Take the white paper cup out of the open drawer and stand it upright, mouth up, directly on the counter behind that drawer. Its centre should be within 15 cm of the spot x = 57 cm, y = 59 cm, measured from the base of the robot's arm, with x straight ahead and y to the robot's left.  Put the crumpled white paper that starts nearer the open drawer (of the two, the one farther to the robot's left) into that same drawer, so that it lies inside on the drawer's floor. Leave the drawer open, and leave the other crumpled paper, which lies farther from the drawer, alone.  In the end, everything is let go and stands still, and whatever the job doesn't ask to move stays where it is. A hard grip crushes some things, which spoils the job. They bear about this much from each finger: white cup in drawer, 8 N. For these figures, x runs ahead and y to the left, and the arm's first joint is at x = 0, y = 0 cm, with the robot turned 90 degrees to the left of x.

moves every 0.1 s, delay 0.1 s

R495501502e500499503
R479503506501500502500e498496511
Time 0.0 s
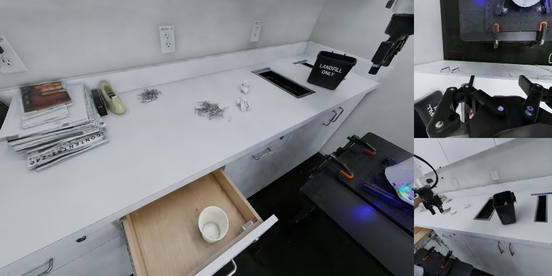C545 R657557402519598496418514444089e688455299

R454506511503499504500e495492525
R423511514504500506500e490488540
R392517512504501508500e480485555
R365524504504501510500e466485567
R396520502502502507500e468488554
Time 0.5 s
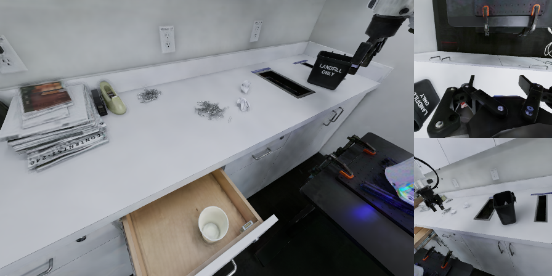C545 R635560405512599502419511443089e686453307

R384526490500502508500e455491556
R367532474499504511500e443496555
R394525477499504509500e453498542
R377534455498504509500e438503541
R365543432497505511500e425510535
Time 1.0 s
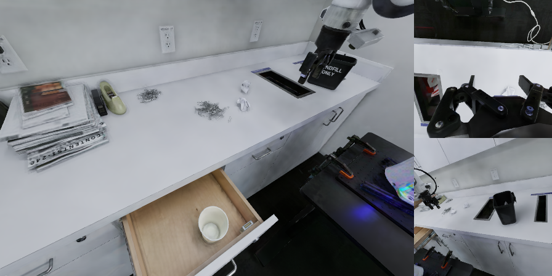C545 R588571395499600504418502443088e670451326

R395534444497505509500e439510525
R388545419494505509500e428516519
R389552398492507510500e420524510
R415541420494506508500e437520504
R416550398493507507500e429527492
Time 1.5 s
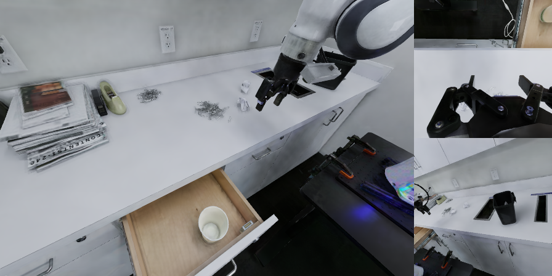C545 R551584366487599500417489446088e650454331

R425555388493508507500e428533481
R445541418494507505500e446527484
R453546407494507505500e447531476
R462546406493508505500e451533471
R468545403493508505500e455534467
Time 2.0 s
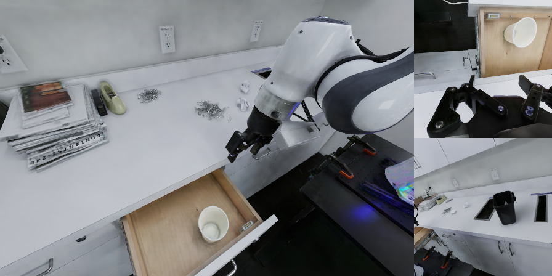C545 R529601327480598493415479451088e629463325

R477541411493507503500e462532468
R484531437495506502500e473525476
R488518469497505501500e483516487
R490507492498504501500
R491500503499504501500
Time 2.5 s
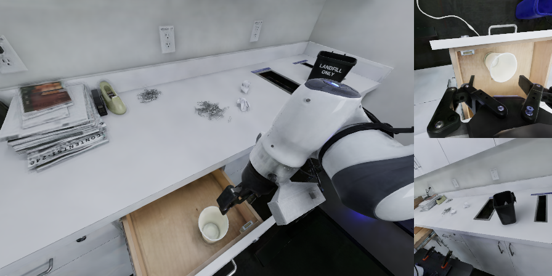C545 R524614299476597489414474456088e618472316

R493498504499503501500
R495498503499503501500
R496499502499503500500
R497500501
R498500501
